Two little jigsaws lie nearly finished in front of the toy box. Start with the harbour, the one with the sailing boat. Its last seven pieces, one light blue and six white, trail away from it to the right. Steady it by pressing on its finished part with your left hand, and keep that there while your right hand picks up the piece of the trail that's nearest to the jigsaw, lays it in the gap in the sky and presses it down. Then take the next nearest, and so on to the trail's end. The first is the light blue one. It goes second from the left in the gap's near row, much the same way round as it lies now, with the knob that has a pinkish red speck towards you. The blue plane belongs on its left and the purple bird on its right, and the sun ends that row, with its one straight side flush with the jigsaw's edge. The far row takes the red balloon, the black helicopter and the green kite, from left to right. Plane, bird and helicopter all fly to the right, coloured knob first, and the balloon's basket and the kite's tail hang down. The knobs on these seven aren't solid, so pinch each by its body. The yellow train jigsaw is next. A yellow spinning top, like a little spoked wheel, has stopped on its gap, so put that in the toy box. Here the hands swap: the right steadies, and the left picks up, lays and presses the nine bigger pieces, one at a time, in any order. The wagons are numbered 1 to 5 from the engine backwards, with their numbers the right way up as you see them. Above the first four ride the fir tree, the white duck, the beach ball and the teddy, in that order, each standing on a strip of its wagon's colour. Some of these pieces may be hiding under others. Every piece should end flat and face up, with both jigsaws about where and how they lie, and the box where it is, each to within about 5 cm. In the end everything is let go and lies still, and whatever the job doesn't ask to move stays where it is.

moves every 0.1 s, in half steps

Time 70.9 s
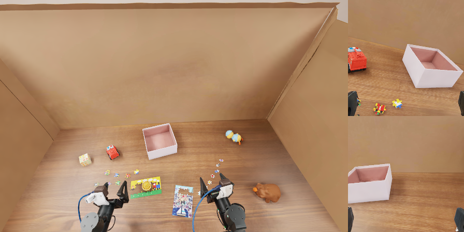C546 R540677327474502596596508526096 L433679320505508600595469498095

R500504500496500500500 L508502498498504500460
R498506500490500499500 L518506495494506502460
R496512500476498501460 L545512488488516503460
R494508498466498500460 L563508481484522507460
R488498495456498502460 L586504472481532513462
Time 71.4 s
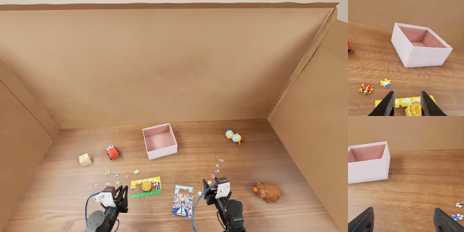C546 R540686326473524593596512524051 L443686317520521596594470487017

R486492495450500501474 L600502469481536517481
R486502499442502501485 L610516468477540523500
R488506503440506499500 L612528468475540527500
R488510505438508497500 L612532470478536531500
R486514507440510495500 L616530474484536529500
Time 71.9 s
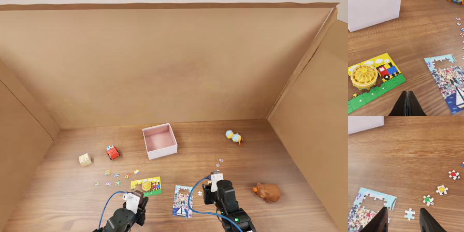C546 R537696323475570567597520516031 L471696307547547575588483456002

R487516509440512491500 L617536476486532529500
R485522511441514489500 L617542476488530531500
R485526515443514485500 L611546480490524530500
R485530517443516483500 L603548483495520526500
R485534517447516481500 L579546492499512518500
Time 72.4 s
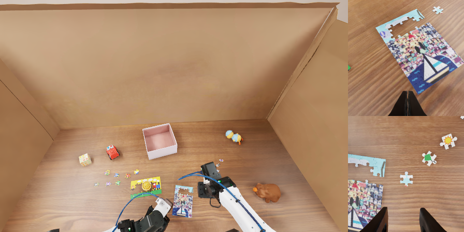C546 R535707320487596525599513502031 L491710300548567556578497437002

R483536519453514482500 L562540499501508510500
R485536519467512484500 L538528504
R487536521477510487500 L524516507
R491524522490506491500 L516500509506498496500
R493514522 L512494509506496496500
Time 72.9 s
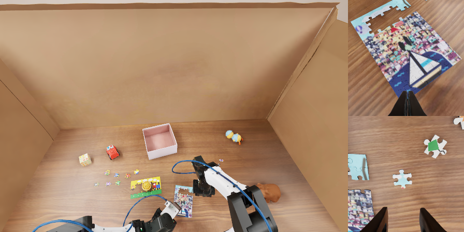C546 R533718319499600494600501492031 L499718299547570553575500433002

R493500522506500498500 L508494508
R493494522508500498500 L506494508
R493492520508500498500 L504494508
R493492520506500498500 L504494506
R493492518506500498500 L504494506
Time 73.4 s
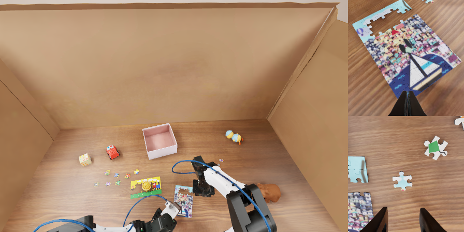C546 R533719320499600494600501492031 L499717299547569555575501434002

R493492518506498498500 L504496504
R495492520508500500500 L504496502
R497494516 L506496502
R498496508 L506496502
R500496504 L504496502
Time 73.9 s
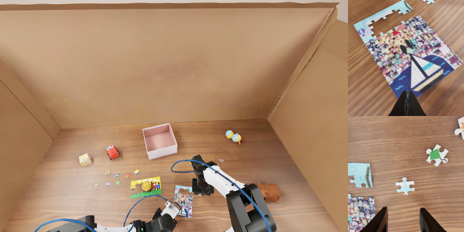C546 R533718322499600497600501492031 L499717300547569556576501435002

R500496504 L504496500
R500498502 L502496500
L502496500
hold
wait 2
R500508502500494500500 L506510504
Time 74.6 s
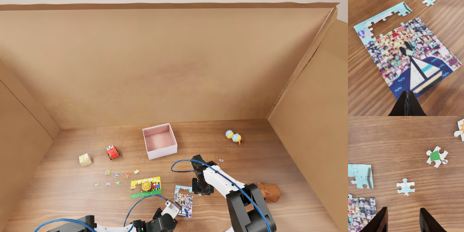C546 R533718322499600497600501492031 L500717300547568556576501435002

R502516504500488500500 L510522507
R504526502498484500500 L508536506
R508534496494480498500 L500542504496500506500
R511532491492484498500 L496534500496502506500
R511532485492488498500 L494526500
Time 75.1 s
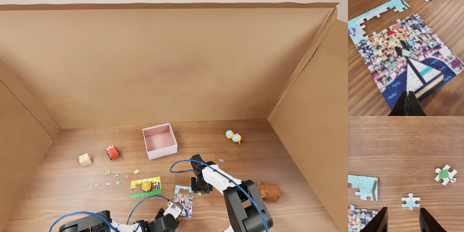C546 R531720325498600500600502499031 L502721301547568556576501435002

R511532483492490498500 L494522500
R513530479492494498500 L490524497496502506500
R515530473490496495500 L484528495496502508500
R515526473490496495500 L484528495495502510500
R515526475490498495500 L484526495496502508500
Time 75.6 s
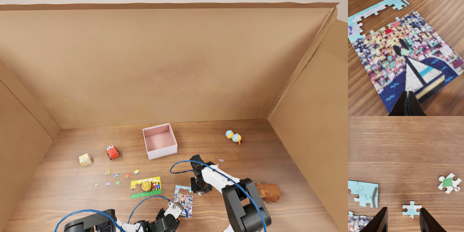C546 R531722326498600501600502502031 L502723301547568556576501435002

R513526475490498495500 L486520495496502506500
R515528473488498495500 L486516495496502506500
R516532471488498495500 L488516497496502506500
R516528471488498495500 L488514497496502506500
R516524471488498495500 L488514497496502506500
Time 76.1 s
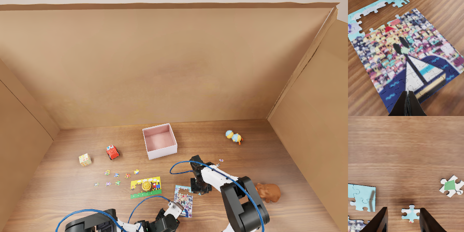C546 R531724326498600500600502502031 L502724301547569556576501435002

R513520473490498497500 L488514497
R513520475490498497500 L490512495
R513520473490498497500 L490512495
R513520475490498497500 L490512495
R511516481492498498500 L490512497
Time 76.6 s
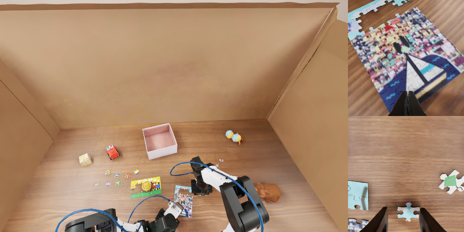C546 R532726324499600497600501503031 L502724301547569555576501434002

R507508488 L490510497
R504504494 L490510497
R504504494 L490510497
R504504492 L490510497
R502504492 L490508497
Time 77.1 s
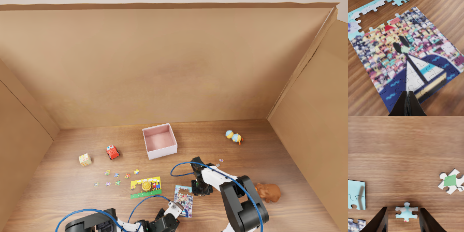C546 R533726324499600497600501504031 L502724301547569555575501434002

R502504492 L490510497
R502504494 L492508498
R502504492 L492508498
R502504494 L492508498
R502504494 L492508498
R502504494 L492508498
R502504494 L492508498
R502504494498500498486 L492508498
R502504494498500498486 L492508498
R506504494498500496493 L492508498
R508504494 L492508498
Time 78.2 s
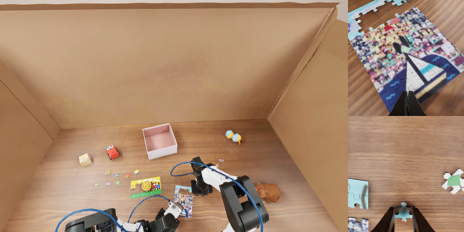C546 R532726323498600496600503504018 L502724301547569555575501434002

R508504494 L492508498
R508504494 L492508498
R506490502504500498500 L492508498
R503478510510502501500 L492508498
R497466510510502501500 L492508498
R489454513510504503500 L492508498
R457442520508510508500 L492508498
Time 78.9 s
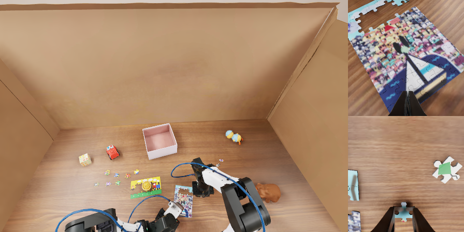C546 R534725321501600494600499503018 L502724301547569555575501434002

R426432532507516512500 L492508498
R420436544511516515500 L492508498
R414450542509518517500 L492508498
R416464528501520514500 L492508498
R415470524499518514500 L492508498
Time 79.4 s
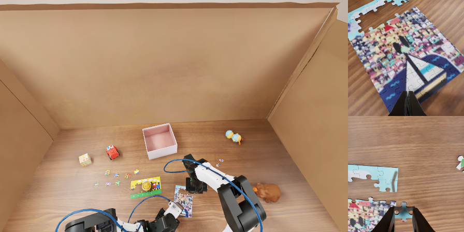C546 R526719323501600494600498497018 L502724301547569555575501434002

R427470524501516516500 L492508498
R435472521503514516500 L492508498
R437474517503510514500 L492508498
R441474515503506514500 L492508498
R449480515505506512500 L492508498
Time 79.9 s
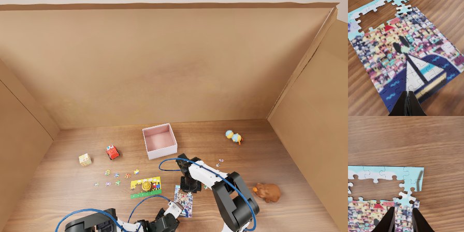C546 R519719323500600492600499491017 L502724301547569555575501434002

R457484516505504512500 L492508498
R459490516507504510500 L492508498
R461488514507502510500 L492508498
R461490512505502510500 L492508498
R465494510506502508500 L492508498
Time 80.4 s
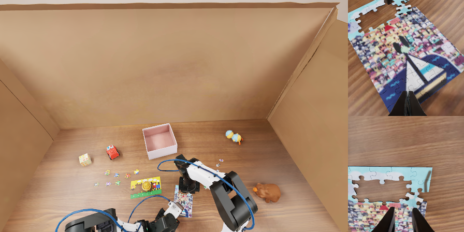C546 R517720323500600493599499490017 L502724301547569555575501434002

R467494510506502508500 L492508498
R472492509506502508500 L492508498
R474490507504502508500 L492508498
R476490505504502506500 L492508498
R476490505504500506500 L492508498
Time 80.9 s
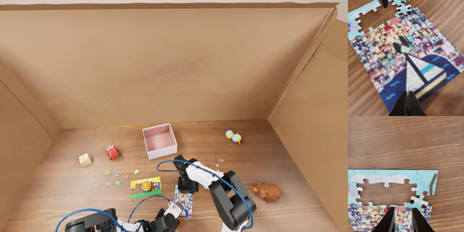C546 R516721324500600493599500489017 L502724301547569555575501434002

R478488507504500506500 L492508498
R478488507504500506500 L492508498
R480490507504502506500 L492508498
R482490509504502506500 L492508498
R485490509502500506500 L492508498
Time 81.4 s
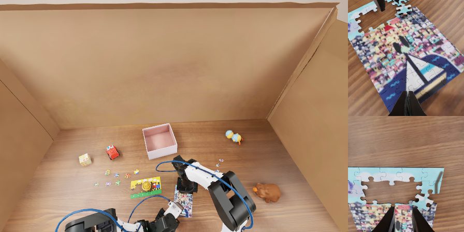C546 R514721324499600494599500489017 L502724301547569555575501434002

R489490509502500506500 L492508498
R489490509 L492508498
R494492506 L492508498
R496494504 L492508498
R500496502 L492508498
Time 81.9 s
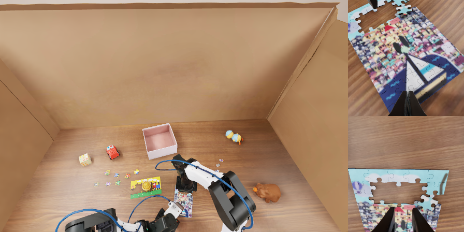C546 R513720325497600495599502489017 L502724301547569555575501434002

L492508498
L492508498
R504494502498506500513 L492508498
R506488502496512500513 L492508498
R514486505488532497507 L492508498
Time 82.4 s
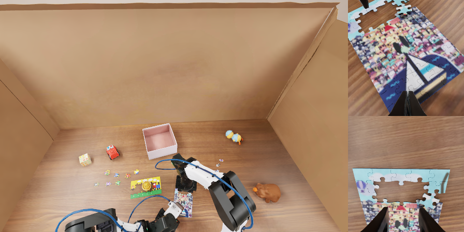C546 R513719325497600494599502487030 L502724301547569555575501434002

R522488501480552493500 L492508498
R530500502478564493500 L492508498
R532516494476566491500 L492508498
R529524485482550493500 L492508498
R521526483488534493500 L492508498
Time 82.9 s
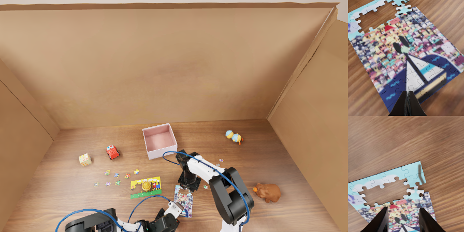C546 R517718325497599484590496456030 L502724301547569555575501434002

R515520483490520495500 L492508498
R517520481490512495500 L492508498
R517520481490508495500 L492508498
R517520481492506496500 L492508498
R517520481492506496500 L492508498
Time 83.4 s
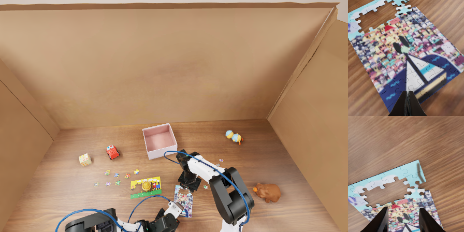C546 R517718325496599484588496452030 L502724301547569555575501434002

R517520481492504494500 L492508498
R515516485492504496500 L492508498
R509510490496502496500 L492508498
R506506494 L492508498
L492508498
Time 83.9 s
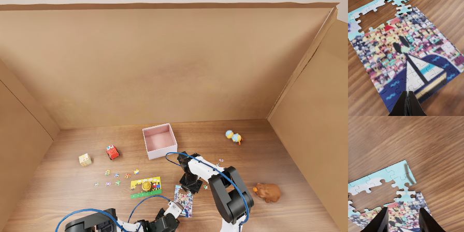C546 R519720323497598481587493450030 L502724301547569555575501434002

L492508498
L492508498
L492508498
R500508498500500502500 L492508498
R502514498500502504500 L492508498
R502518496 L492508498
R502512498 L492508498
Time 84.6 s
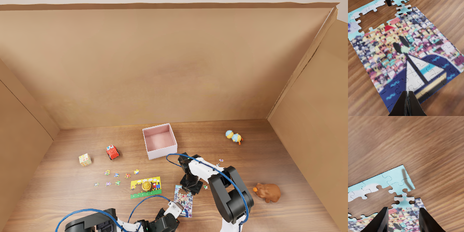C546 R519722323497598481586493450030 L502724301547569555575501434002

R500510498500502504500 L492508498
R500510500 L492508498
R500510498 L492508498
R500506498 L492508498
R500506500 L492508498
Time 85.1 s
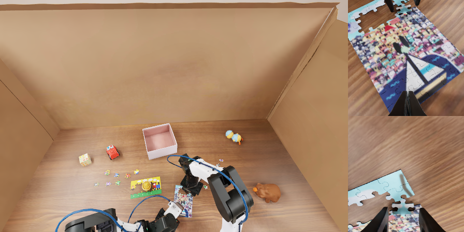C546 R519724322496598482586494449030 L502724301547569555575501434002

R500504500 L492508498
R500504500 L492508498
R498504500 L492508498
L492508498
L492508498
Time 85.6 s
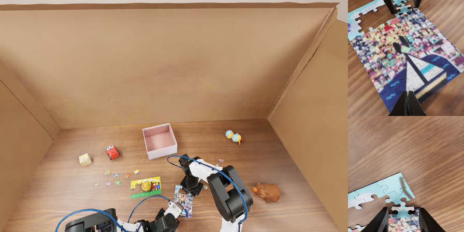C546 R519725322495598481586494449030 L502724301547569555575501434002

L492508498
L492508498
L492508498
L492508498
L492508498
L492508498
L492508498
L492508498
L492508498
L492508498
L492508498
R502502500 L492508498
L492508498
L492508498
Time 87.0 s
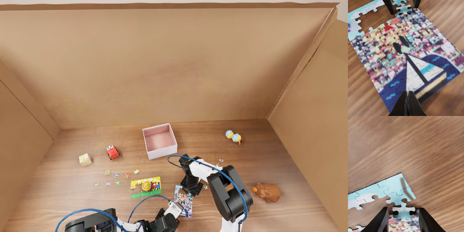C546 R519725322495598481586495449030 L502724301547569555575501434002

L492508498
L492508498
L492508498
L492508498
L492508498
L492508498
L492508498
L492508498
L492508498
L492508498
L492508498
L492508498
R500502498498500500487 L492508498
R500500498498500500487 L492508498
R500500498498500500493 L492508498
L492508498
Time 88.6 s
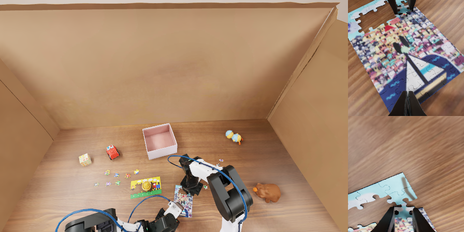C546 R519725322494598481586495448018 L502724301547569555575501434002

L492508498
L492508498
R498488508506500502500 L492508498
R493474514512500505500 L492508498
R491460514514490505500 L492508498
R489444515516480507500 L492508498
R477438523522452507500 L492508498
R464436534530430510500 L492508498
R460446538532430510500 L492508498
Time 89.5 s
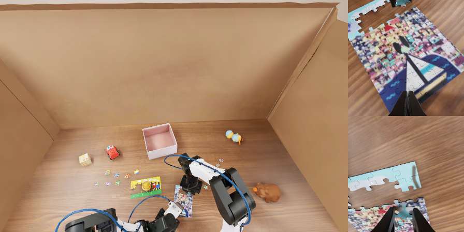C546 R518721322495599484594500467018 L502724301547569555575501434002

R464452534530440508500 L492508498
R470470528524460503500 L492508498
R473480525522476501500 L492508498
R475484525520486501500 L492508498
R481488517516492501500 L492508498
